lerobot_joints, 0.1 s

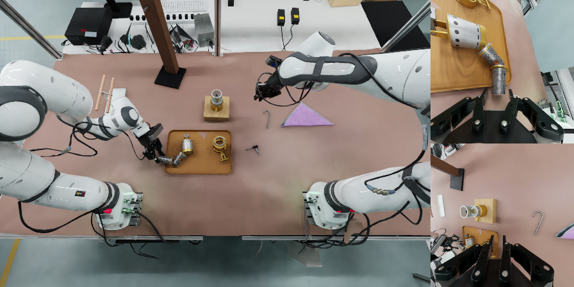R joints 16 -1 15 -133 34 140 6, 450 -191 224, 0 40 -92, 1 -92 -40, 23. L joints -8 11 -12 -155 -41 128 107, 199 332 36, -59 -36 -72, -80 14 59, 54. Camera -53 17 935, 35 1 -94, -1 -100 -1
{"right_j1.pos": 15.5, "right_j2.pos": -0.8, "right_j3.pos": 14.8, "right_j4.pos": -132.5, "right_j5.pos": 34.1, "right_j6.pos": 140.3, "right_j7.pos": 6.2, "right_grip.pos": 26, "left_j1.pos": -8.4, "left_j2.pos": 11.4, "left_j3.pos": -11.6, "left_j4.pos": -154.9, "left_j5.pos": -40.9, "left_j6.pos": 128.4, "left_j7.pos": 107.1, "left_grip.pos": 62}

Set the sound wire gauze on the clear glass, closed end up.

{"right_j1.pos": 15.5, "right_j2.pos": -0.8, "right_j3.pos": 14.8, "right_j4.pos": -132.5, "right_j5.pos": 34.1, "right_j6.pos": 140.3, "right_j7.pos": 6.2, "right_grip.pos": 26, "left_j1.pos": -8.5, "left_j2.pos": 11.7, "left_j3.pos": -11.3, "left_j4.pos": -154.6, "left_j5.pos": -40.9, "left_j6.pos": 128.4, "left_j7.pos": 107.1, "left_grip.pos": 62}
